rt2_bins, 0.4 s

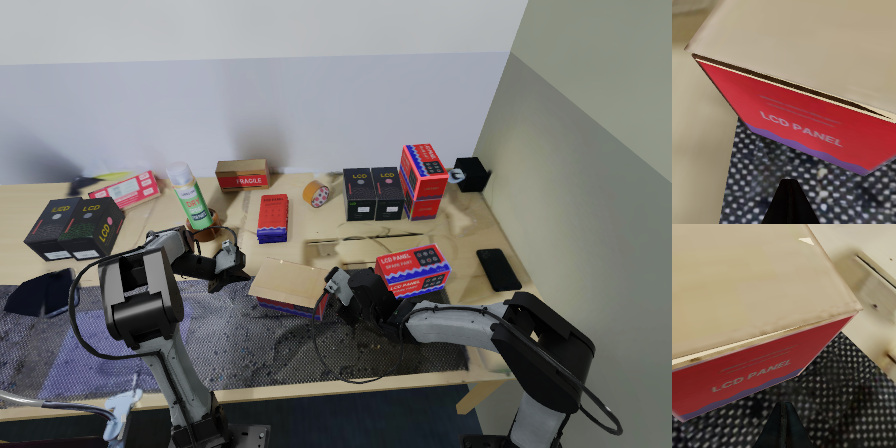R 321 66 85, 59 56 -58, 78 -57 24, 0. L 370 321 79, 22 -73 -65, -97 -20 -9, 0. Camera -106 49 810, 68 3 -73, 4 -100 -1

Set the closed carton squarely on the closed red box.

0 130 143 123 128 128 128 255 125 111 122 127 126 128 255
